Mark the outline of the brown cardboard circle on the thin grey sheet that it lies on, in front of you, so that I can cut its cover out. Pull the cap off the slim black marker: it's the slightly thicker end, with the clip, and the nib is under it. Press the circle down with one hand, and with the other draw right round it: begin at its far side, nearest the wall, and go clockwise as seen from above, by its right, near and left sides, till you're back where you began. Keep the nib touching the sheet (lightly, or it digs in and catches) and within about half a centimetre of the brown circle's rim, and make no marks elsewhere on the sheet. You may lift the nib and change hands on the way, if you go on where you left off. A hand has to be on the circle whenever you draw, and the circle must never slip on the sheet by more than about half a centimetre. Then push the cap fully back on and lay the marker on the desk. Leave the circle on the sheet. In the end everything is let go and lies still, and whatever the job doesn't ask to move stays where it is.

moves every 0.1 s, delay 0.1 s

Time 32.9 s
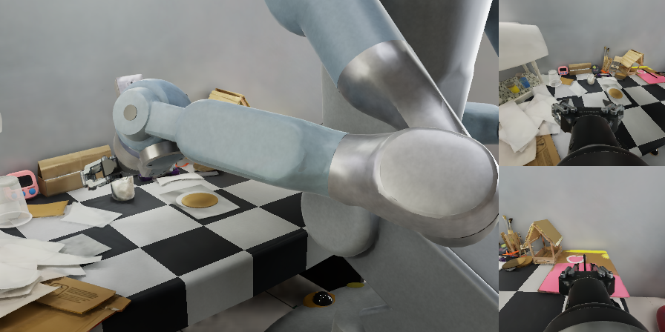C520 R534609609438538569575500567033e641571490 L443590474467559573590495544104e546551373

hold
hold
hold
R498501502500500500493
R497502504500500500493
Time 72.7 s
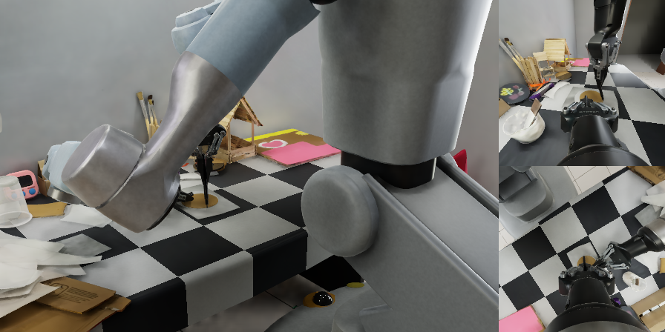C520 R475609520502600499402502483008e542504572 L467620527559547566574503432010e463560400

R497498498 L500517489495499500491
R498496498 L500517489495500500491
R496497497 L500517489495500500491
R495498497 L500517489495500500491
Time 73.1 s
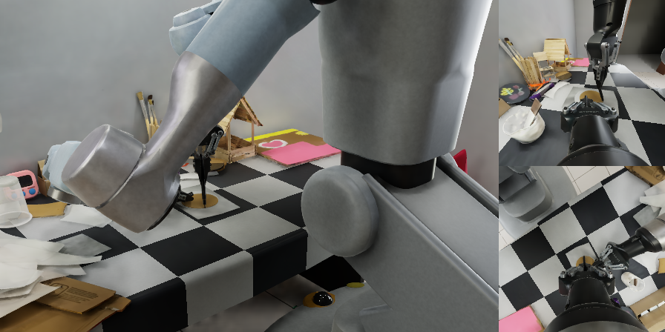C520 R473609519502600499401502483008e541504571 L467620527559547566574503432010e463560400

R495500498 L500517489495499500491
R495501498 L500517489495499500491
R497501498 L500517489495500500491
R496500499 L500517489495500500491
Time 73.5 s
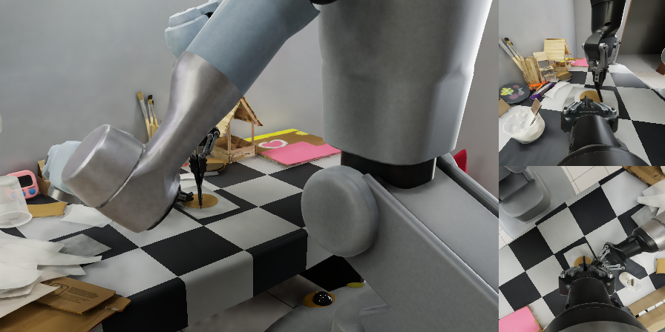C520 R472609519502600499402502483008e540505570 L467620527559547566574503433010e463560400

R495499499 L500517489495500500491
R493499499 L500517489495500500491
R496499499 L500517489495499500491
R498499499 L500517489495499500491
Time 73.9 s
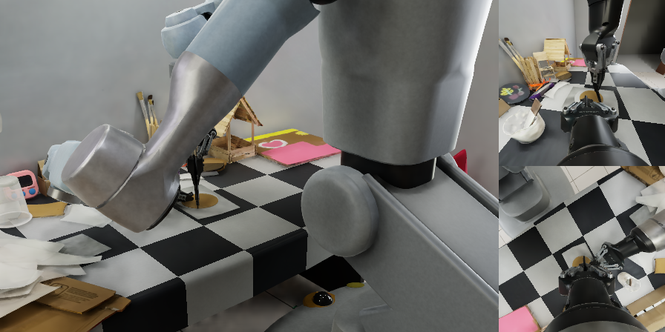C520 R470609519502600499402502483008e539505569 L467620527559547566574502432010e463560401

L500517489495500500491
L500517489495500500491
L500517489495500500491
L500517489495499500491
L500517489495499500491
L500517489495500500491
L500517489495500500491
L500517489496500500491
L500517489496499500491
L500517489495499500491
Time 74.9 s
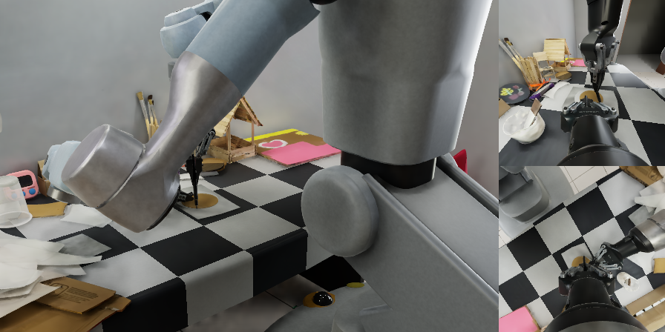C520 R470609518502600498401502483008e538505569 L467620527559547566574503432010e463560401

L500517489495500500491
L500517489495500501491
L500517489495500501491
R500498500 L500514491495500501491
R500495500 L500510492495500500491
R500494501 L501505496496500500491
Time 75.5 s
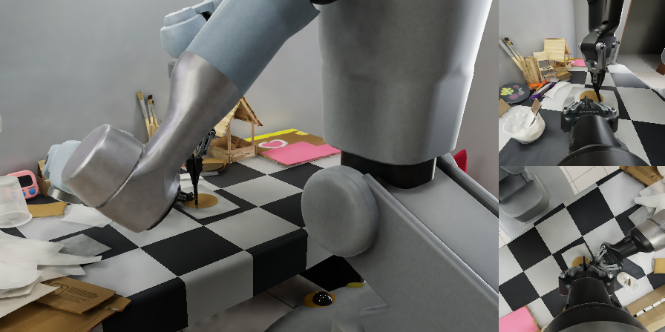C520 R470608518502600498401502483008e538505569 L467620527559547566574502433010e463560400

R501494501 L501499499496500500491
R501497501 L501495500
L501490501
L494487495
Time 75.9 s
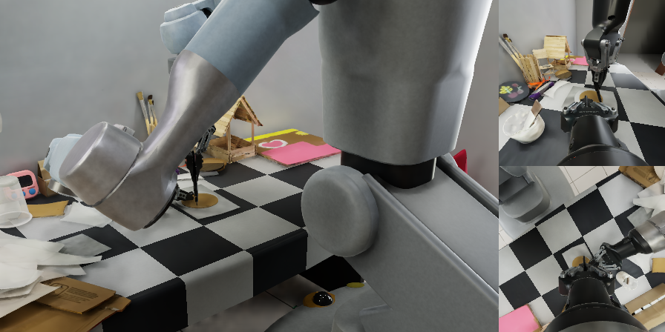C520 R470607518502600498401502483008e539504569 L467619527559550564574499433010e462559400

L486486489
L483492486500495501491
L486497487500491501491
L493499479500487500491
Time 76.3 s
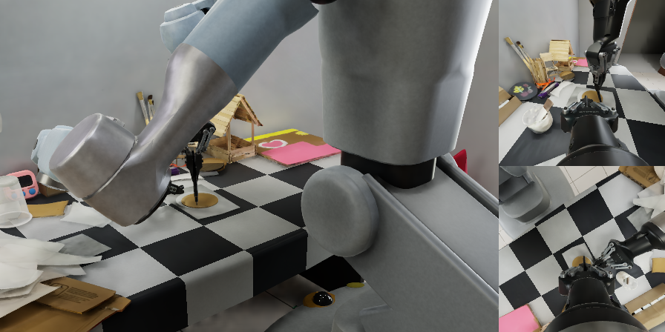C520 R470607518502600498401502483008e539504569 L462615524555550567577500436010e462555395

L495497473500484499491
L507499470499483499491
L515499473499483500491
L525499478499484499491
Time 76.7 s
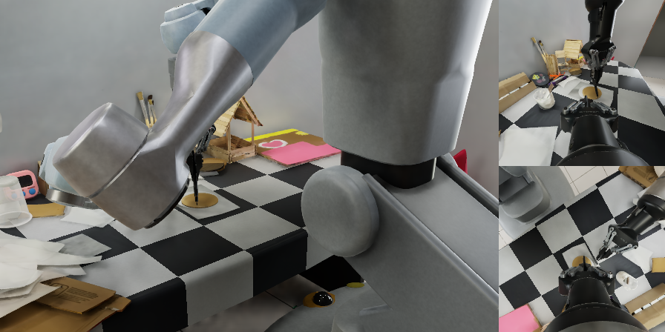C520 R470607518502600498401502483008e539504569 L460614515537550578590501457010e470548379

L528499482500484499491e543489466
L531498490500484499491e549497473
L531498496500483499491
L530496505501483499491
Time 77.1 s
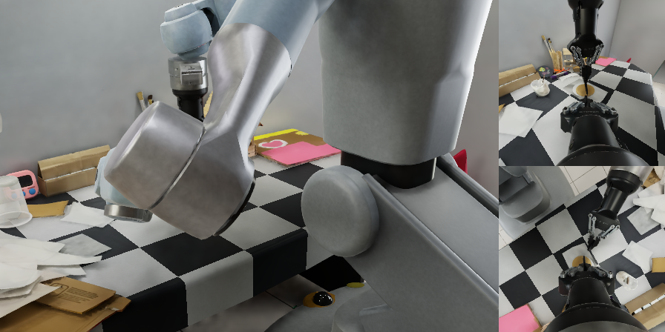C520 R470607518502600498401502483008e539504569 L469615509516551585598501481010e487545367

L530497509500484499491
L525497517500484499491
L520497522501483499491
R501500501498500500494 L511498526501483499491
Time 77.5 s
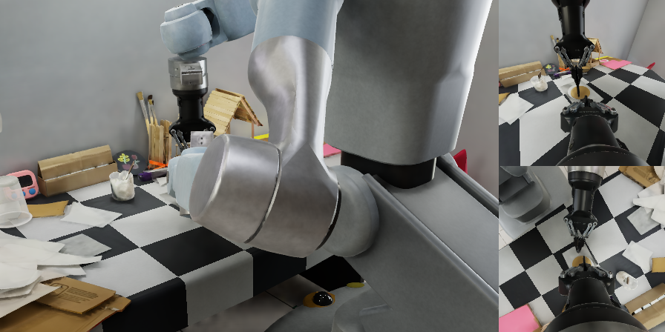C520 R470607518502600498401502483008e539504569 L477615513494551586600501506010e505550365

R502500501497500500494 L505498529501483498491
R501501501495500499494 L499497524502487499491
R502502500494499499494 L498497518501491499491
R501502504494500499494 L494506514500495500491
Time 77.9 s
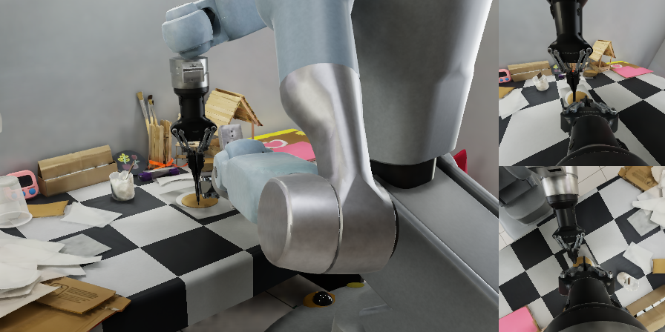C520 R471607519503600493402502482008e541505571 L478615523476550583596500528010e519560374

R502502503494501499494 L496510517
R500501502497501499494 L496509509
R500501501497500499494e501498501 L499507502
R501501500496500499494 L501508497
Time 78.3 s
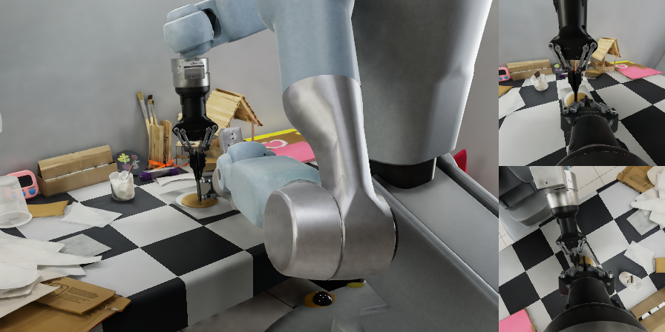C520 R471607519505599487402502483008e543506572 L477618527474550583595500531010e521565379

R500503503 L502511494
R499504502 L502512493
R500503500 L502512494
R500502500 L502513493
